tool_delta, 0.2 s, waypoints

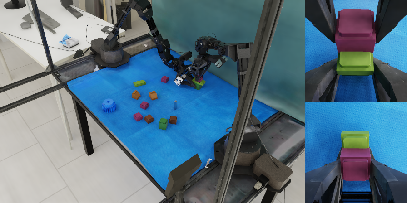R 239 825 1179, 0 100 0, -60 0 -80, 31. L 229 873 1186, 73 42 -53, -59 0 -81, 31. Camera 891, 0 64 77, 100 0 0

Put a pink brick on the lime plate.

R500500505499501501486 L502501502500501500485
